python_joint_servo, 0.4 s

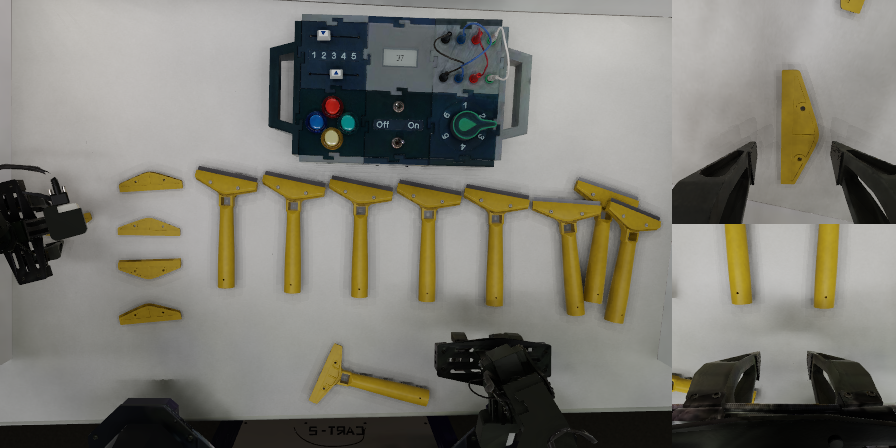R joints 21 -8 58 -1 42 -157, 192 -214 113, -1 0 -100, -2 -100 0, 44. L joints 26 30 21 0 37 101, 357 465 37, 2 1 -100, -98 -22 -2, 51. Camera 431 -9 875, -8 1 -100, 0 -100 -1
right.servo_j([0.364, -0.148, 1.010, -0.021, 0.725, -2.736])
right.gripper.move(0.044)
left.servo_j([0.460, 0.520, 0.370, 0.000, 0.649, 1.771])
left.gripper.move(0.051)

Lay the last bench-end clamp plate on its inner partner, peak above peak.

left.servo_j([0.467, 0.524, 0.386, 0.001, 0.642, 1.765])
left.gripper.move(0.052)
